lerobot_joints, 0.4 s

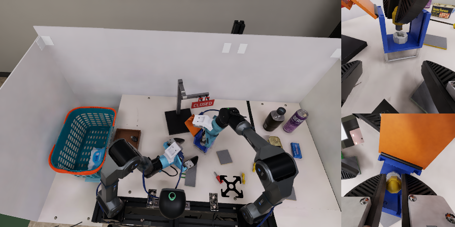R joints 21 98 -73 15 61 -56, 321 -101 95, 7 26 -96, 96 -30 -1, 24. L joints -46 110 -24 10 -61 -2, 277 -31 40, 57 -75 -34, -80 -60 0, 96. Camera -142 44 952, 57 2 -82, 6 -100 1
{"right_j1.pos": 20.6, "right_j2.pos": 98.3, "right_j3.pos": -73.0, "right_j4.pos": 14.8, "right_j5.pos": 60.6, "right_j6.pos": -56.3, "right_grip.pos": 24, "left_j1.pos": -45.9, "left_j2.pos": 110.0, "left_j3.pos": -24.2, "left_j4.pos": 9.7, "left_j5.pos": -60.9, "left_j6.pos": -2.0, "left_grip.pos": 100}

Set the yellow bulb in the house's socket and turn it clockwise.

{"right_j1.pos": 21.1, "right_j2.pos": 98.1, "right_j3.pos": -72.5, "right_j4.pos": 14.5, "right_j5.pos": 60.2, "right_j6.pos": -55.8, "right_grip.pos": 0, "left_j1.pos": -45.9, "left_j2.pos": 110.0, "left_j3.pos": -24.2, "left_j4.pos": 9.7, "left_j5.pos": -60.9, "left_j6.pos": -2.0, "left_grip.pos": 100}
